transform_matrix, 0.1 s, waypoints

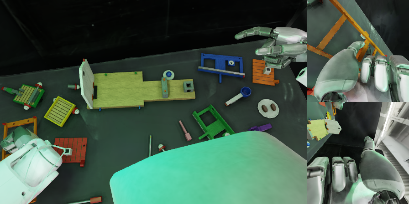R 480 -247 313, -7 99 -13, -83 1 56, 95, tips -61 -42 198, -63 -158 198, -25 -78 97, -5 -81 91, 14 -86 82. L 385 471 64, -7 86 -51, 100 5 -6, 14, tips -43 82 193, -43 105 193, -27 76 99, -5 78 94, 13 84 84. Camera 159 60 799, 41 -7 -91, -17 -98 0
right matrix: -0.557 -0.828 -0.068 0.480 -0.143 0.015 0.990 -0.247 -0.818 0.561 -0.127 0.313; gripper: 0.095; thumb: -0.061 -0.042 0.198; index: -0.063 -0.158 0.198; middle: -0.025 -0.078 0.097; ring: -0.005 -0.081 0.091; little: 0.014 -0.086 0.082
left matrix: 0.028 0.997 -0.070 0.385 0.517 0.045 0.855 0.471 0.856 -0.060 -0.514 0.064; gripper: 0.014; thumb: -0.043 0.082 0.193; index: -0.043 0.105 0.193; middle: -0.027 0.076 0.099; ring: -0.005 0.078 0.094; little: 0.013 0.084 0.084

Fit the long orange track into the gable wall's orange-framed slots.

right matrix: -0.558 -0.828 -0.057 0.480 -0.131 0.020 0.991 -0.247 -0.820 0.560 -0.120 0.313
left matrix: 0.019 0.999 -0.044 0.382 0.541 0.027 0.841 0.466 0.841 -0.040 -0.540 0.077; gripper: 0.000; thumb: -0.044 0.082 0.193
